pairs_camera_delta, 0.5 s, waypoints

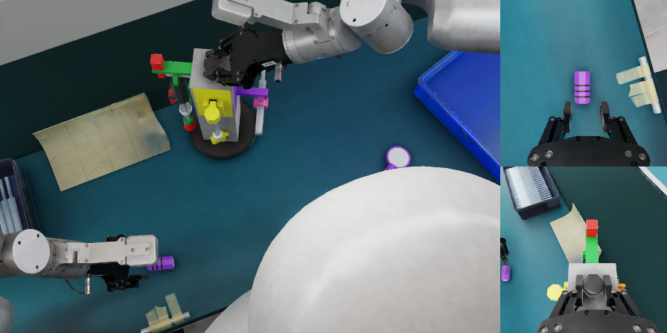R -50 -149 823, -79 10 60, 8 -96 26, 24. L -190 168 967, 50 20 84, 7 96 -27, 35. Camera 1034, 0 -27 -96

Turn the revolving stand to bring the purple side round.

R: position x=+0 y=+2 z=+0 rotation rx=+0.0 ry=+5.2 rz=+19.9 grip=-24 | L: position x=+0 y=+0 z=+0 rotation rx=-0.1 ry=+0.0 rz=-0.1 grip=+1
